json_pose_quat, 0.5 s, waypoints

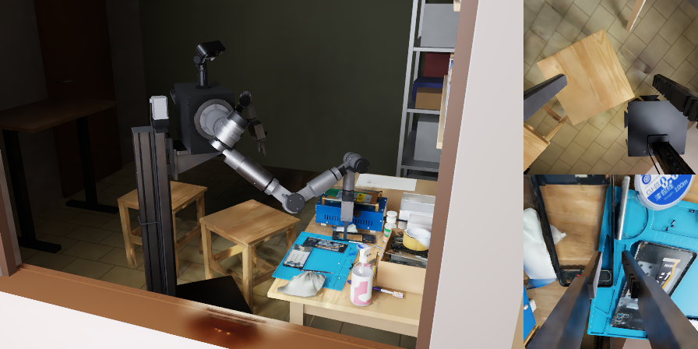R 517 -434 29, 0 0 -100, -50 -87 0, 22. L 469 392 124, 26 -2 -97, -3 -100 1, 92. Base. Head -45 48. Camera -352 -1933 899, 31 89 -34, 94 -33 0
{"right": {"position": [0.517, -0.434, 0.029], "rotation": [0.001, -0.966, 0.258, 0.002], "gripper": 0.022}, "left": {"position": [0.469, 0.392, 0.124], "rotation": [0.009, 0.991, -0.015, 0.131], "gripper": 0.092}, "base": [0.000, 0.000, 0.000], "head": [-0.784, 0.837]}

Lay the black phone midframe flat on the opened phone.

{"right": {"position": [0.518, -0.435, 0.017], "rotation": [0.001, -0.966, 0.260, 0.001], "gripper": 0.000}, "head": [-0.782, 0.837]}
